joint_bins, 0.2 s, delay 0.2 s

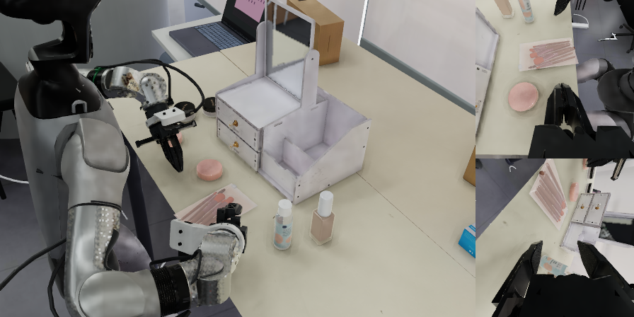R joints 23 -55 -19 -14 -42 -56 16, 193 -168 61, 53 67 -51, 31 41 86, 55. L joints -20 51 -24 -42 -17 49 -56, 177 32 52, 1 -74 -68, -100 0 0, 0. Camera -95 -693 712, 38 67 -64, 87 -49 0

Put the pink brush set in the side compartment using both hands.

107 133 127 126 88 101 98 174 116 117 116 131 130 137 129 0
